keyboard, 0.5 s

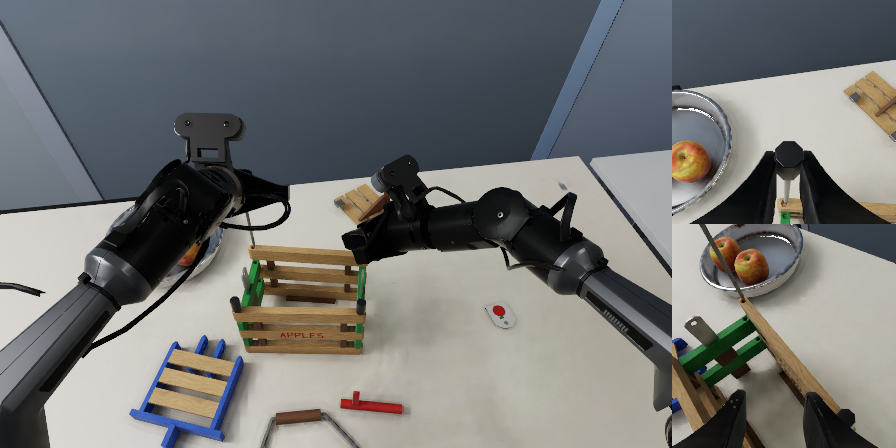R 30 505 410, -71 59 37, 61 28 74, 30. L -140 443 452, 2 62 79, 100 0 -3, 14. Camera 746, 0 76 65, 100 0 0

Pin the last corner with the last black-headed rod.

L> a2 f15 s3 x13
